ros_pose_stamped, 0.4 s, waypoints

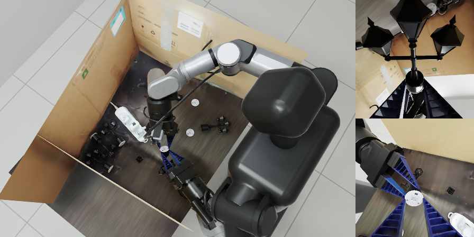R 316 152 176, -45 50 -74, 85 50 -17, 36. L 296 167 156, 96 -25 -13, 28 89 37, 33. Camera 130 318 1344, 17 -24 -96, -81 -59 0
right_pose: {position: {x: 0.3163, y: 0.1516, z: 0.1763}, orientation: {x: -0.491, y: -0.793, z: -0.104, w: 0.345}}
right_gripper: {position: 0.0355}
left_pose: {position: {x: 0.2965, y: 0.1675, z: 0.1559}, orientation: {x: 0.233, y: 0.715, z: 0.043, w: 0.657}}
left_gripper: {position: 0.0328}

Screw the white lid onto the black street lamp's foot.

right_pose: {position: {x: 0.3150, y: 0.1532, z: 0.1749}, orientation: {x: -0.582, y: -0.729, z: -0.067, w: 0.354}}
right_gripper: {position: 0.0245}
left_pose: {position: {x: 0.2972, y: 0.1666, z: 0.1577}, orientation: {x: 0.233, y: 0.713, z: 0.042, w: 0.660}}
left_gripper: {position: 0.0000}
